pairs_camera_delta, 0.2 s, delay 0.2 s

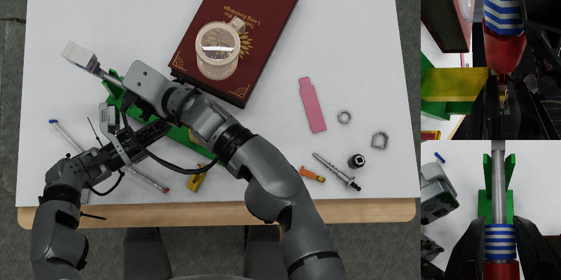R -127 -85 864, -64 -20 74, 46 -87 16, 25. L -75 -31 861, 84 -52 11, 1 -19 -98, 8. Camera 952, 0 -18 -98

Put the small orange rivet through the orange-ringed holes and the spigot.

R: position x=+0 y=+0 z=+0 rotation rx=+0.0 ry=+0.1 rz=+0.1 grip=-25 | L: position x=+0 y=+0 z=-1 rotation rx=+0.1 ry=+0.0 rz=+0.0 grip=+12
